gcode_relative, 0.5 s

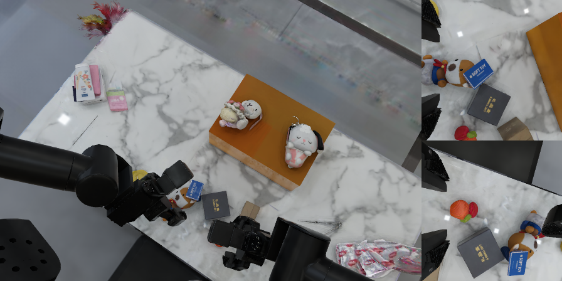R 238 29 89, -11 33 -94, 96 28 -1, 55. L 244 221 110, 28 -10 -95, -35 -94 0, 72. Camera 185 57 1122, 24 16 -96, 55 -83 0

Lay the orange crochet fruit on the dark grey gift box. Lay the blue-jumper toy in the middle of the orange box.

T1 G91 G1 X-1.0 Y-0.8 Z-0.6 A0.0 B0.0 C1.1 S56.2
T2 G91 G1 X-2.4 Y-7.1 Z-0.6 A0.0 B-0.3 C-0.6 S72.2
